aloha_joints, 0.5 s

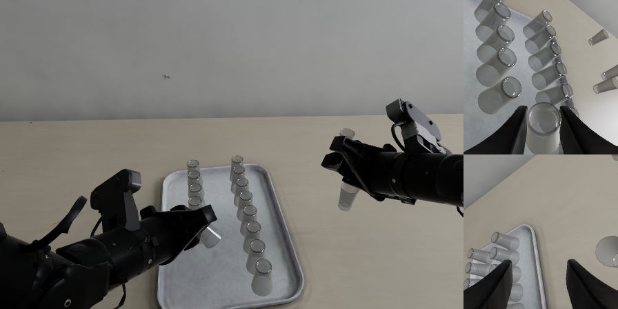R joints 4 98 -34 -45 -28 76, 386 -192 126, 73 41 -55, -4 -78 -62, 44. L joints -49 101 -30 -21 -38 -37, 303 40 99, 72 -47 -50, -8 -78 62, 25. Camera 6 -21 462, 78 1 -63, 0 -100 -2
[-0.854, 1.765, -0.516, -0.364, -0.665, -0.644, 0.25, 0.076, 1.708, -0.600, -0.784, -0.484, 1.329, 0.44]

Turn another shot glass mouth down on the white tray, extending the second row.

[-0.951, 1.862, -0.592, -0.716, -0.660, -0.036, 0.22, 0.100, 1.737, -0.631, -0.369, -0.331, 0.587, 0.45]
